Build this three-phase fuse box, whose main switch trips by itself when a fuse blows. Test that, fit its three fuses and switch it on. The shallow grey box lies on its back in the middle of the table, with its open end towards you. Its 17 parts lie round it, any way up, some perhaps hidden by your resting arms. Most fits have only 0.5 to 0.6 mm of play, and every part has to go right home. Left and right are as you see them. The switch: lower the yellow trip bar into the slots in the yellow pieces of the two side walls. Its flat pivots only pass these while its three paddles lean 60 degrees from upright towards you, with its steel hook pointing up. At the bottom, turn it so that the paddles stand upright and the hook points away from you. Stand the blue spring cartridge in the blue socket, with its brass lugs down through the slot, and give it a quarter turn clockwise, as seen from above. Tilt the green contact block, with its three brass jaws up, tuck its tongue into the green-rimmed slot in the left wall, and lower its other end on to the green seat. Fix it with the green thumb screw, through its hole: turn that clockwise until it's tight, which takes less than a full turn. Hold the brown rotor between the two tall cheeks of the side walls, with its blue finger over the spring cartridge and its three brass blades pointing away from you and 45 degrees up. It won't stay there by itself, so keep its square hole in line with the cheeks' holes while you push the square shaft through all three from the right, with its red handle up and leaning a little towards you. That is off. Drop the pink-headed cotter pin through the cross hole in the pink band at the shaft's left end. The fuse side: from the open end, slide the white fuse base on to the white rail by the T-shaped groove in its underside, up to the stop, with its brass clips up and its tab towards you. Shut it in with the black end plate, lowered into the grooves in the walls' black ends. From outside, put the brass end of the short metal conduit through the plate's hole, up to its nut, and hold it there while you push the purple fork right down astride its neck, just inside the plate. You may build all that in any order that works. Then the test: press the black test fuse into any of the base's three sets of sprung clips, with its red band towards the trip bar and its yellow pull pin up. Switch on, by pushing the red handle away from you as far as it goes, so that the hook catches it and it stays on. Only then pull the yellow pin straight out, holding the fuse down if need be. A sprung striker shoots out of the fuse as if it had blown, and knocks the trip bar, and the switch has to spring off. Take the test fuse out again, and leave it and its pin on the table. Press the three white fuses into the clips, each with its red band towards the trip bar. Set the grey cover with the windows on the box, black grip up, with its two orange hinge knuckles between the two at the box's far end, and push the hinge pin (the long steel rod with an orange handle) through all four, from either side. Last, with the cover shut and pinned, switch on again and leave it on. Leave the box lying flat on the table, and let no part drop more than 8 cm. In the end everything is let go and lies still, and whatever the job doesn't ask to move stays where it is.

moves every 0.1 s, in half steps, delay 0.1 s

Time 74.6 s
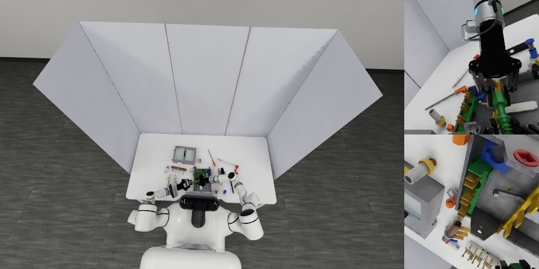C560 R493859349422561509527547416021e573784297 L485860347580541544525545414024e418789272

hold
L488492495
L477486487
L458484474
L450480467
L455492459494500504500
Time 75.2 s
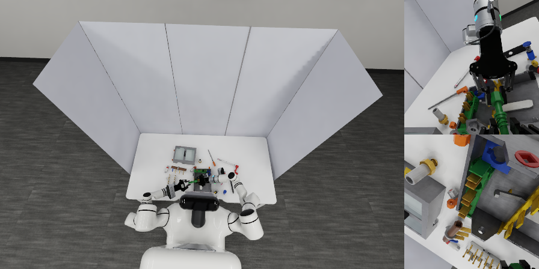C560 R493859349422561509527547416021e573784297 L479856344580540544524545414024e414787269

L467504454488502505500
R502498504512492497490 L480512467485504509500
R505494510522484493490e517488511 L487512489481504511500
R511490519539470486490e523482519 L503508522485504511500
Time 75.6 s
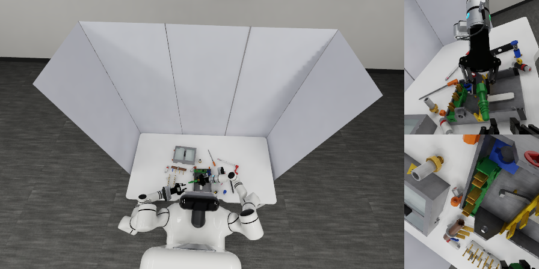C560 R493859350422562509531551420021e574783297 L474857337579548539522537410024e408783265

R518482533555458481490 L513508543491502511500
R520480537561450476490 L514502541494502506500
R520478537565442474490 L510502527496504504500
R520476539565440474490 L503504514
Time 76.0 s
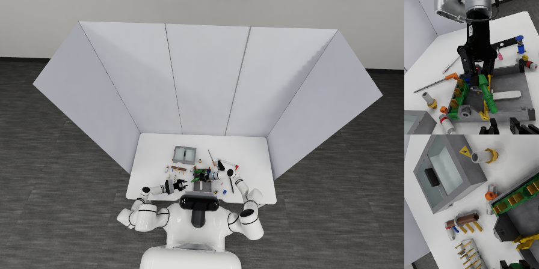C560 R496855355429569511561569461021e578779302 L476857344577554534519531407024e405782272

R520476537562438472490 L500504502
R522474537560436472490 L498506496
R520472539560436472490 L496504498
R522472537556434471490 L496504498
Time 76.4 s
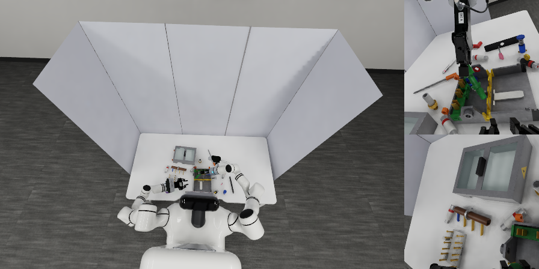C560 R500850363437577513577558528021e580773309 L477857345577555533518531407024e405782275

R520468537552432471490 L498504498
R518464537548434473490
R518462535544436473490
R516476529537448478490
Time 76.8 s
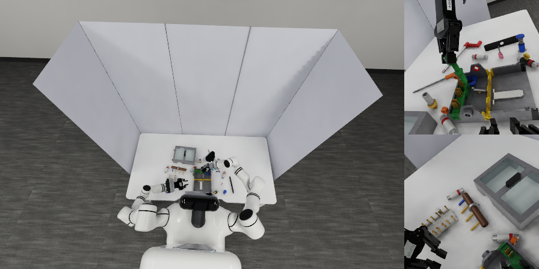C560 R504843370447583515556522580021e580766315 L476858345577555533518531407024e405782275

R513490523529458480490e487486515
R511520513517474487490
R500540506508486494490
R498544496500494498490
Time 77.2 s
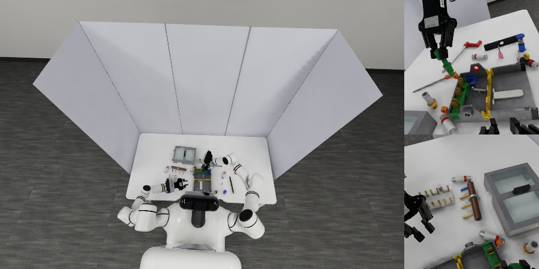C560 R507844375452586518534499594021e578763318 L476858345577555533518531407024e405782274

R494534494
R494518496
R496506496
R496500498
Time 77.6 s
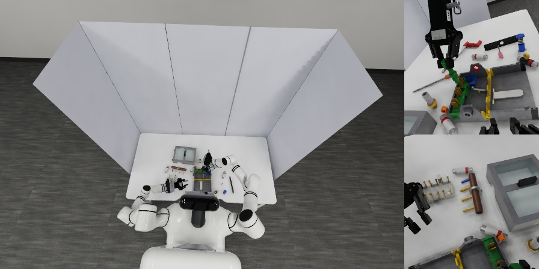C560 R507849375453587517532499595021e575765318 L476858345577555533518531407024e405782274

hold
hold
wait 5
R500508500
R498516500
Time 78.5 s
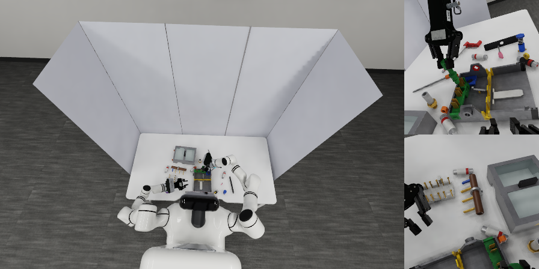C560 R506850375452586516532500595021e574765318 L476858345577555533518531407024e405782274

R498526498
R498532498
R498528498
R498522498
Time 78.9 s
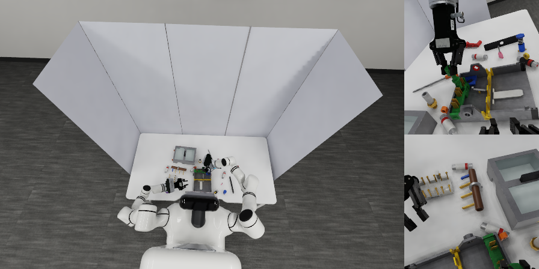C560 R507855375453586516532500595021e572767317 L476858345577555533518531407024e405782274

R496512500
R496508500
R498506500
R498506500
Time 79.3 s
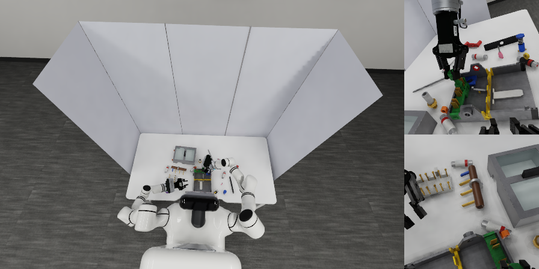C560 R506858374452586516532500595021e570768317 L476858345577555533518531407024e405782274

R498504502
hold
R498500500
R498500498
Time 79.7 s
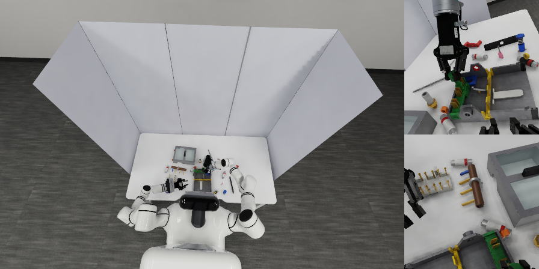C560 R506859374452586516533500595021e569768317 L476858345577555533518531407024e405782274

R500502498
R504504500
R502504500
R498504500
